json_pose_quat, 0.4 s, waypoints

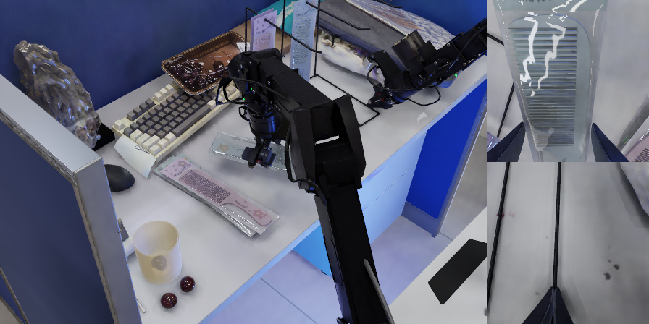R 420 -257 12, 61 10 -78, -5 -98 -17, 4. L 424 86 74, 4 -25 -97, -38 89 -24, 60. Camera -135 694 843, 52 -49 -70, -69 -73 0
{"right": {"position": [0.420, -0.257, 0.012], "rotation": [0.073, -0.943, 0.053, -0.321], "gripper": 0.004}, "left": {"position": [0.424, 0.086, 0.074], "rotation": [0.004, 0.195, -0.973, 0.126], "gripper": 0.060}}

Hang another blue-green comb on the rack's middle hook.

{"right": {"position": [0.420, -0.258, 0.012], "rotation": [0.072, -0.943, 0.053, -0.321], "gripper": 0.000}, "left": {"position": [0.408, 0.064, 0.112], "rotation": [0.002, 0.362, -0.885, 0.292], "gripper": 0.047}}
